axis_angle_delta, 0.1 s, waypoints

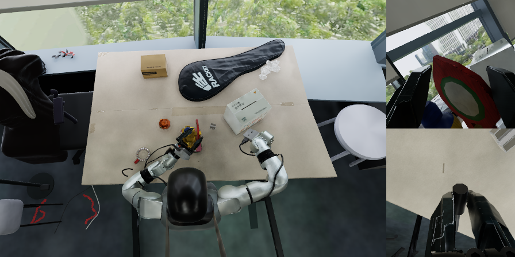R 214 -332 65, -9 -9 -99, 64 -77 1, 14. L 275 -40 192, 57 -75 33, -54 -65 -54, 54. Camera 3 -15 1039, 33 -2 -94, -6 -100 0

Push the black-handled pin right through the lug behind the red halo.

right position: 0.0 2.6 0.4; rotation: 0.15 -0.28 0.95 16.0; gripper: 0.0
left position: -0.1 -0.1 0.0; rotation: -0.89 0.39 0.23 0.1; gripper: 5.4
